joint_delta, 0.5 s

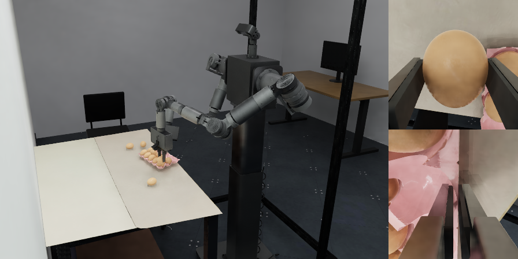R joints 115 -97 -83 -96 7 105 69, 450 -210 31, 26 27 -93, -90 -27 -33, 3. L joints -138 -111 147 -58 -31 99 -76, 527 29 98, 1 -1 -100, 27 -96 2, 39. Camera 946 1676 876, -32 -88 -34, -94 34 0

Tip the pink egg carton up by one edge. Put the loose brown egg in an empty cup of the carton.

R587510474565481587543497 L552466595409495492362494
